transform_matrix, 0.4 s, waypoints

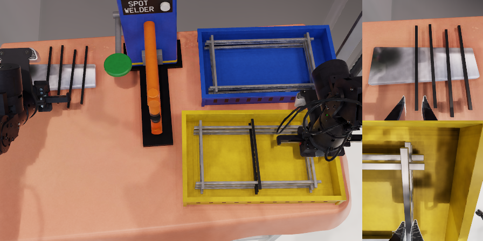R 279 -290 51, -1 1 -100, -7 -100 -1, 5. L 451 254 81, 71 -4 -71, -5 -100 1, 16. Camera 1 -3 868, 41 -4 -91, -8 -100 1
right matrix: 0.998 -0.065 -0.010 0.279 -0.065 -0.998 0.007 -0.290 -0.010 -0.006 -1.000 0.051; gripper: 0.005
left matrix: 0.708 -0.048 0.705 0.451 -0.026 -0.999 -0.042 0.254 0.706 0.012 -0.708 0.081; gripper: 0.016

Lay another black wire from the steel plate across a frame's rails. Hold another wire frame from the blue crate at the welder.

right matrix: 0.998 -0.067 -0.007 0.279 -0.067 -0.998 0.002 -0.291 -0.007 -0.002 -1.000 0.037; gripper: 0.000
left matrix: 0.708 -0.048 0.705 0.451 -0.026 -0.999 -0.043 0.254 0.706 0.012 -0.708 0.081; gripper: 0.015
